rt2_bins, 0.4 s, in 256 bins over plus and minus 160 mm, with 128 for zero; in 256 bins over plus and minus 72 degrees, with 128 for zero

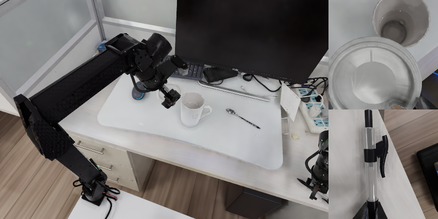R 257 -388 28, -11 -24 -97, -92 38 1, 10. L 305 165 237, 34 -24 -91, -56 -83 1, 87. Camera -125 8 754, 57 21 -79, 34 -94 0

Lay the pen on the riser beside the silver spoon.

0 129 130 144 128 128 128 255 119 99 128 127 125 127 121
